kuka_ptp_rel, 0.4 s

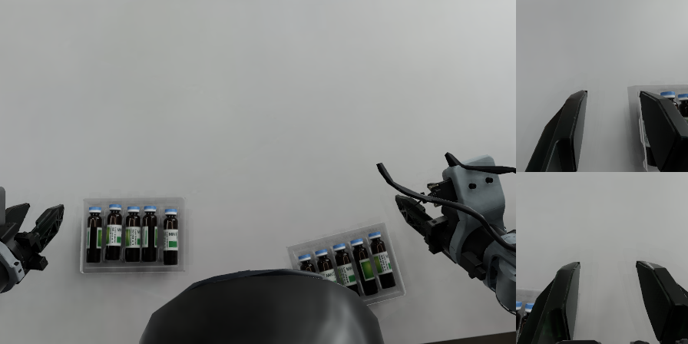R joints 20 -87 15 -37 82 2 -9, 193 -187 52, 61 33 -73, 23 -94 -23, 40. L joints 5 119 -48 -27 -106 -25 -10, 211 259 59, 63 -26 -73, -15 -97 21, 39. Camera 118 11 723, 18 -1 -98, -8 -100 0

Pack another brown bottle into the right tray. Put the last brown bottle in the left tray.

R: PTP_REL {A1 -1.84, A2 -0.20, A3 0.09, A4 1.78, A5 1.33, A6 1.50, A7 1.48}
R: GRIP(40.4)
L: PTP_REL {A1 -0.41, A2 -0.23, A3 0.36, A4 1.83, A5 -0.76, A6 1.72, A7 -2.23}
L: GRIP(40.1)
